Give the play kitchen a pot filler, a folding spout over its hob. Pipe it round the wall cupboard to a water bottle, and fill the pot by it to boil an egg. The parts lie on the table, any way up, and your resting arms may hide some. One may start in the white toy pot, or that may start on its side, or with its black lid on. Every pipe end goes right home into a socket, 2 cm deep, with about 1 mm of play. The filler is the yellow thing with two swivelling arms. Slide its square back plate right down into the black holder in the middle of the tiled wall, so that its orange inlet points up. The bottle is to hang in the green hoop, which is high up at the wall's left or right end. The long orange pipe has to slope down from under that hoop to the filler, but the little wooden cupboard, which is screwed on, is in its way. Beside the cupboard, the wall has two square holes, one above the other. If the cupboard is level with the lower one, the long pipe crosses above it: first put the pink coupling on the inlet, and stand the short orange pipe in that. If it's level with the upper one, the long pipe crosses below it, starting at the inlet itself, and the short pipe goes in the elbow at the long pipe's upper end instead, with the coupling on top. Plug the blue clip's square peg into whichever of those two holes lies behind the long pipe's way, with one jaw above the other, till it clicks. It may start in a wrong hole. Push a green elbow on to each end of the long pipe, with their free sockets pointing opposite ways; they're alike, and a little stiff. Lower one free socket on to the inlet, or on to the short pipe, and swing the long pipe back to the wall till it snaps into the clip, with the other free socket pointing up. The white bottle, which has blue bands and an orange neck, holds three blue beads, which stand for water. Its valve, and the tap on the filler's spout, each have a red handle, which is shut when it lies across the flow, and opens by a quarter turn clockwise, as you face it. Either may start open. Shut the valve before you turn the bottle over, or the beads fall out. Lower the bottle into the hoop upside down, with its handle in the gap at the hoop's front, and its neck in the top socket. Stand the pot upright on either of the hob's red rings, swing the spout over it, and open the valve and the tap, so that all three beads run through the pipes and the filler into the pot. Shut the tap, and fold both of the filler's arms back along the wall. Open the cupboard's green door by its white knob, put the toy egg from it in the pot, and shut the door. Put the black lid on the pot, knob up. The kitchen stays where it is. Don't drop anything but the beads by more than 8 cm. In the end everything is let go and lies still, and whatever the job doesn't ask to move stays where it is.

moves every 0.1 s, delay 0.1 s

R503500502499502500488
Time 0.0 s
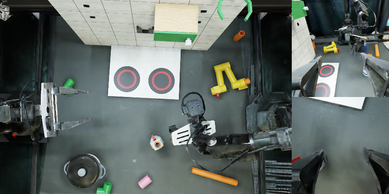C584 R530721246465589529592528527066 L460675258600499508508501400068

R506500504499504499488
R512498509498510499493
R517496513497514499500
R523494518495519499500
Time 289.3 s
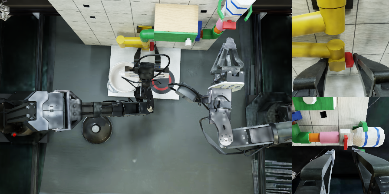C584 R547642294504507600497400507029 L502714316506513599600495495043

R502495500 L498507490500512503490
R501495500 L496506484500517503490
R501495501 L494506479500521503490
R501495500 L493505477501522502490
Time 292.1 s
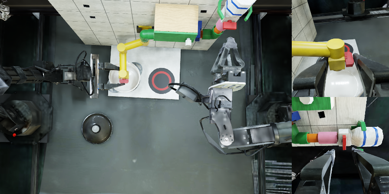C584 R547641294504506600499400506029 L481716285599513497497502400043

L497507498
R500498500 L498508498
R500498500 L499508499
R500498500 L499507499
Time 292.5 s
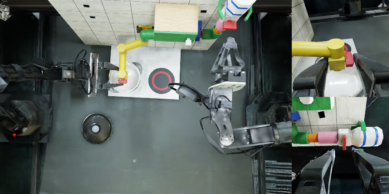C584 R547641294504506600499400506029 L480716285599514495495502400043

R501498501 L499508500
R500498500 L499507500
L499507499
L499508499
R501498500 L499508500
L499508499
L499508500
L499508499
L499507499
L499508499
L499507499
L499508499
L499508499
L499507499
L499508499
L499507500
L499507500
L499508499
L499508499
L499508499
L499507499499499501518
L499508499499499501518
L499507499499500501516
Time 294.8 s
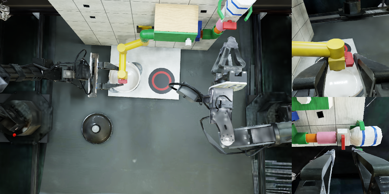C584 R547640294504505600499400505029 L480715285599513495495503400057

L499508498
L497508499
L495507501498499502500
L486507501497498502500
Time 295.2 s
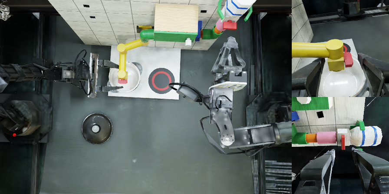C584 R547640294504505600499400505029 L480715284599513494493503400060

L480506501497498502500
L476504498494495503500
L475502495492493503500
L482501490488490504500
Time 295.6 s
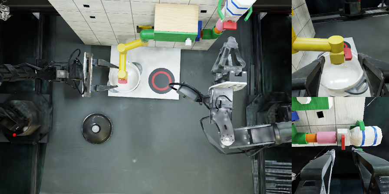C584 R547640294504505600499400505029 L473713284599514498498500400060

L488502488484487505500
L495502483482485505460
L499503481481485504460
L500504483481484503470
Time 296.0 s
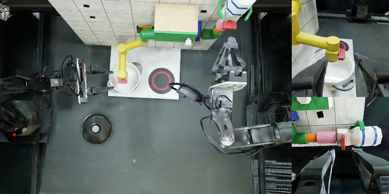C584 R547640294504505600499400505029 L473710280598516512515481403024

L499506487481482503489
L499507489481482503500
L499508489480482502500
L499509491481482501500
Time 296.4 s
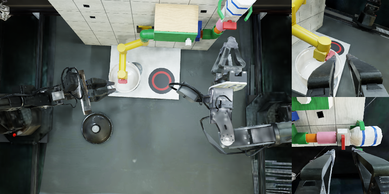C584 R547640294504505600499400505029 L474708276595518525530464412018

L499510492481482500500
L499510493483483499500
L502507494484483498500
L503507496485482496500
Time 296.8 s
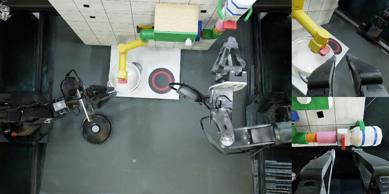C584 R547640294504505600499400505029 L474708273589521539544444430018

L503507496486482495500
L503509496486482495500
L503511496487483495500
L503511497488483494500
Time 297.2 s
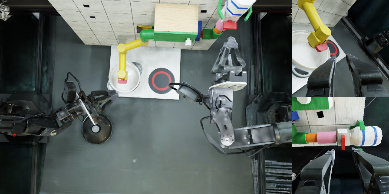C584 R547640294504505600499400505029 L475707272582521553550428451018

L502511497489483493500
L501512498489483492500
L502512498490483491500
L501512498492484491500
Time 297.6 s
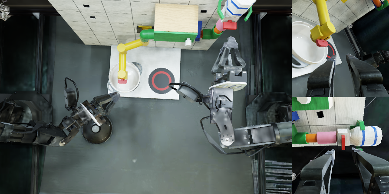C584 R547640294504505600499400505029 L476707271573519566546415474018

L501512499493484490500
L500513499493484490500
L499514499494484489500
L498514499495484489500
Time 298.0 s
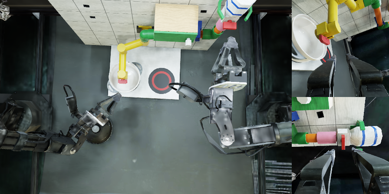C584 R547640294504505600499400505029 L477709272560515579532405494018

L498514499496484488500
L498514499497484488500
L497515499498485488500
L496515500499485487500
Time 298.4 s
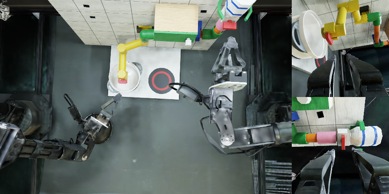C584 R547640294504505600499400505029 L476710272548511587515401504018

L495515500500486487500
L494514502501487488500
L495514503501489490500
L497513505502492494500
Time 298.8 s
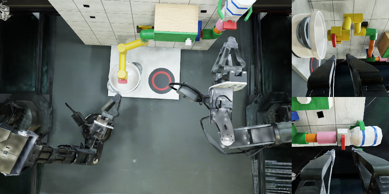C584 R547640294504505600499400505029 L475713272535504594493400506018

L497512507502494498500
L497510509502496501500
L497509508502497503500
L498508505501499503500
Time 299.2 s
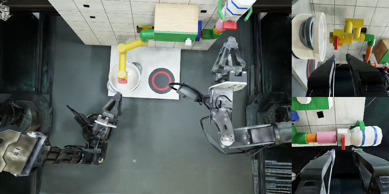C584 R547640294504505600499400505029 L475714274531502595490401506018

L498508503501500503500
L498508502501499503500
L497508502502499504500
L497508501502499504500
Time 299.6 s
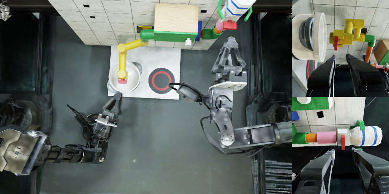C584 R547640294504505600500400505029 L476714274531502595489401506018

L497507502502499503500
L497508502502499504500
L497508502501499504500
L497508502501499504500
L497508502501499504500
L497508502502499504500
L497508501502500504500
L497508502502499504500
L497508502502499504500
L497508501502500504500
L497508502502500504500
L497508502502499504500
L496508502502499504500
L496508502501499504500
L496508502501499504500
L496508502501499504500
L497508502502499504500
L497508502502500504500
L497508502502500504500
L497508502502499504500
L496508502501499504500
L496508502501499504500
R500500502 L497509503502499504500
R500500503 L497509504502499504500
R501499506499500499500 L498510506502498505500
R502498509 L499510509502497506500
R502499512498501499500 L500511511502496506500
R503497514 L500512512502496507500
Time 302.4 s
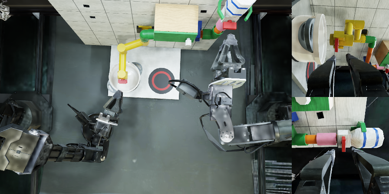C584 R547641297505506600498400506029 L476714276529502596490401505018

R503496513 L500513512502495507500
R503496512 L500511511502496507500
R502496510 L500510511502496507500
R502496509 L500510511502496507500
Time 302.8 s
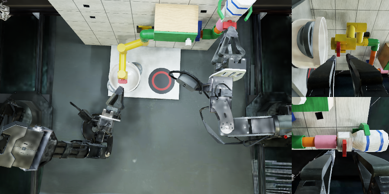C584 R548641301505507600498400507029 L477715280524503597493400504018

R502497505 L499510508501497506500
R502497504 L499509507501497505500
R501497503 L499510507501497506500
R502497504 L499509507502497506500
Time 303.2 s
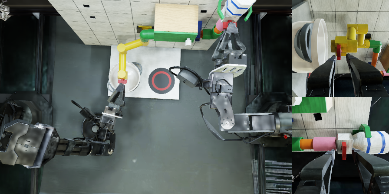C584 R548641303505507600499400507029 L478715282521503598495400504018

R502497503 L498510508502497506500
R502497502 L499509507501497506500
R501497502 L499509506501497506500
R502497501 L498509505501498505500
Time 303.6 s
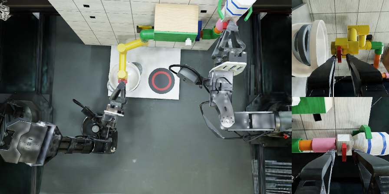C584 R548640304505507600499400507029 L478715284519503598497400504018

R502497500 L497509504501499505500
R501497500 L497509502501499505500
R502497500499500500471 L497509501501499505483
R502497500499500500471 L497509501501499504483
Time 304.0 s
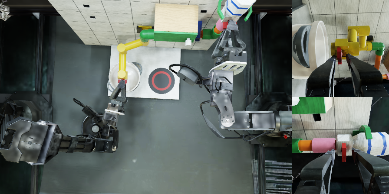C584 R548640304505507600498400507011 L478715285518503598497400504009

R502497500499500500485 L497509501501499504492
R501498500499500500494 L497508501501499504492
R501498500499500501494 L497508501501500504492
R501498500499500501494 L497509501501499504492
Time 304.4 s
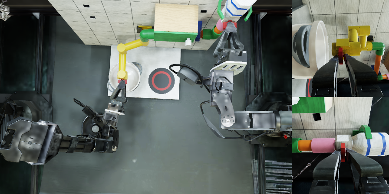C584 R548640304505508600498400508006 L478715285518503598497400504009

R501498500 L497509501501499504492
L497509501501499504492
R501498500 L497509502502500504492
R501498500 L497508502501500504492
R501498500 L497509501501500504492
R501498500 L496509501501499504492
R501498500 L497509501501499504492
R501498500 L497509501501499504492
R501498500 L497508501501499504492
R501498500 L496509501501499504492
L496508502501499504492
R501498500 L496508501501500504492
L497508502501499504492
L497509501501500504492
L496509501501500504492
R502498500 L497508501501500504492
R501498500 L497508502501499504492
L496508501501499504492
L496508501501499504492
L497508501501500504492
L496508502501499504492
L497508501501500504492
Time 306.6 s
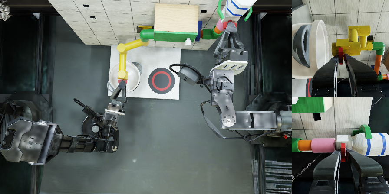C584 R548640304505508600499400508006 L478715285518503598497400504009

L496509501501500505492
L496508502501499504492
L497509501501500504492
R500499500501500504494 L497509501502500508492
R500499500501501508494 L496508501502499512492
R500498499502501516494 L496509501502499518492
R500499499502501521494 L496509501502499522492
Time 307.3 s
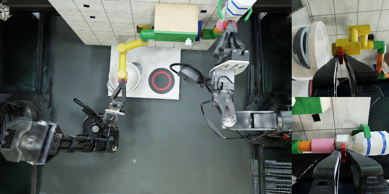C584 R548640304505509600508401508006 L478716285517503598507400502009

R500500499502501522494 L497508500501499524492
R499500499502501522494 L497507500501498524492
R499500498502501522494 L498507500501499524492
R499500498502501523494 L497508500501498524492
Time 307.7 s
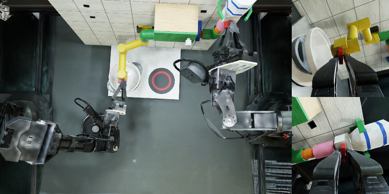C584 R549640304504508600535407506006 L478716285515506599533406500009

R499501499502501523494 L497507500501499523492
R499501499502501523494 L497507500500499523492
R499501499501501522494 L497507500500499523492
R499501499501501522494 L497507500500498524492
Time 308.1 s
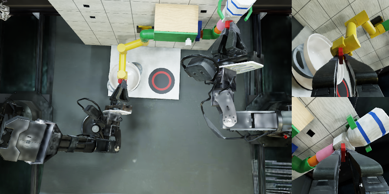C584 R550640304504508600560420504006 L479716285513508599557418499009

R500501499501501523494 L497507501501498524492
R500501499501501523494 L497507501501498523492
R499502498501501523494 L496507501501498523492
R499502498501501523494 L496507501501498523492
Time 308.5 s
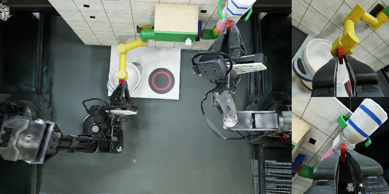C584 R550640304503507600581441501006 L479716285510510599577436499009

R500502499501501522494 L496507500501498523492
R499502499501501522494 L496507501501498524492
R500503499501502522494 L497508501501498524492
R499502499501501523494 L497508501502498524492
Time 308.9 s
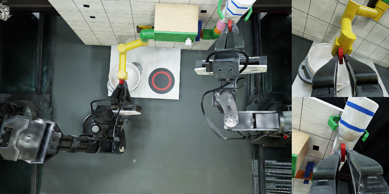C584 R551641303503507600594466499006 L479716284506512599591458500009

R499503499501501522494 L497508502502499524492
R499503499500501522494 L496509502502498524492
R499503499500501518494 L496509501502498524492
R499502499500501514494 L497508501501498523492
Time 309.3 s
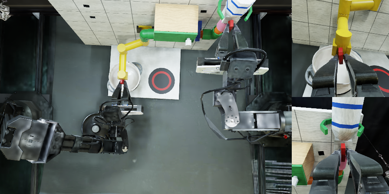C584 R551641303503507600600493497006 L479717284502511599599483500009

R499503499500500507494 L497508502501498520492
R499504499 L497508502501499516492
R500503499 L497508502501499510492
R500503500 L498508501501499506492
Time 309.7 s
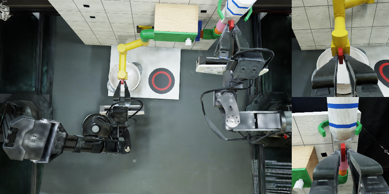C584 R551641303503507600600500497006 L479717284500511599600500500009

R499503499 L498508501501499505492
R500503499 L498509501500499504492
R500503500 L497508501500500504492
R499504499 L497508501501500504492
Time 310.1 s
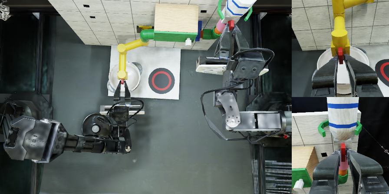C584 R551641303503507600600500497006 L479717284499511599600500501009

R499503499 L498508501500500504492
R500503500 L497508501500500504492
R500503499 L497508501501500504492
R500503500 L497508501501499504492
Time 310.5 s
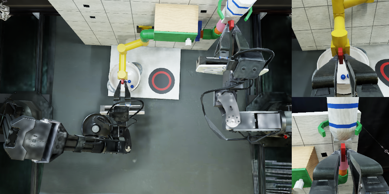C584 R551641303503507600600500497006 L479717284499511599600501501009

R500504500 L497508501500500504492
R499503499 L497508501500500504492
R499504499 L498508501500500504492
R500504500 L497508501500500504492
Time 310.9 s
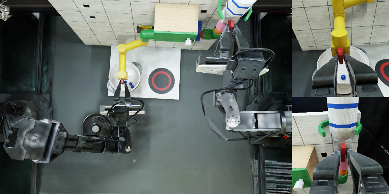C584 R551641303503507600600500497006 L479717284499511599600501501009

R500503499 L497508501501500504492
R500503500 L497508501500500504492
R499503499 L497508501501500504492
R499504499 L498508501500500504492
R499504499 L497508501501500504492
R500503500 L496508501501499504492
R500503500 L497508501501500504492
R500504500 L497508501501500504492
R499503499 L497508501501499504492
R500503500 L497508501501500504492
R499503500 L497508501500499504492
R499503499500500499521 L497507501500500500492
R499503499500500499521 L497508501500500496492
R500503499500500499515 L497508501500500489492
R499503500 L497507501500501484492
R499504498 L496506501500501482492
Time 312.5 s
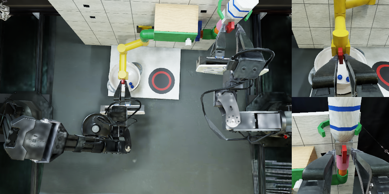C584 R551641303503507600600500497025 L479717285501511599599486500009

R499504497 L496505501499502482492
R499503491 L496505501499502482492
R498503486 L496505501499501482492
R497504477 L496505500499501482492
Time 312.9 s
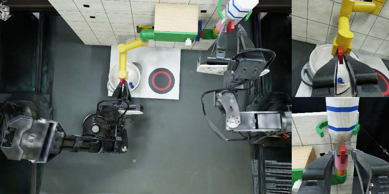C584 R552641301504506600600500496025 L479717285506511599590457499009

R498505471 L496506500499501482492
R503510469499497499500 L496505500499501482492
R507514470499495498500 L496505500499501482492
R513519473499494497500 L496505500500501483492
